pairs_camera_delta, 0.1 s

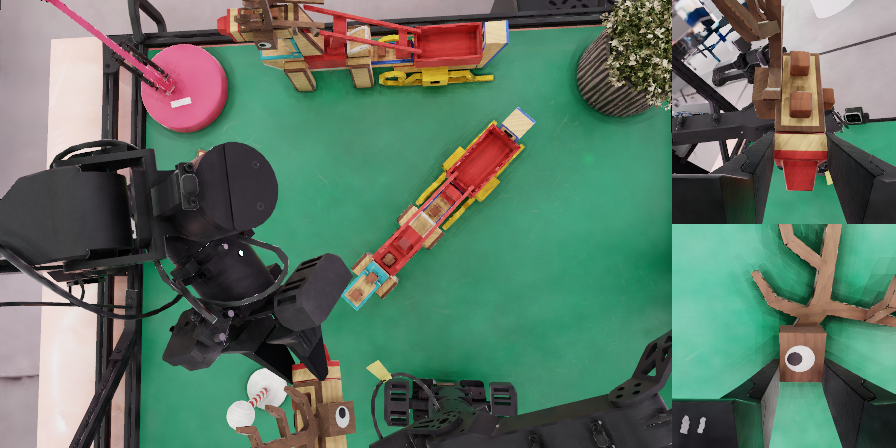R 167 250 775, 15 5 99, -99 1 15, 26. L -28 127 449, 54 80 27, -74 29 61, 31. Camera 822, -13 -5 -99

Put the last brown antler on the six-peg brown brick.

R: position x=+0 y=+0 z=-2 grip=-15 | L: grip=-14
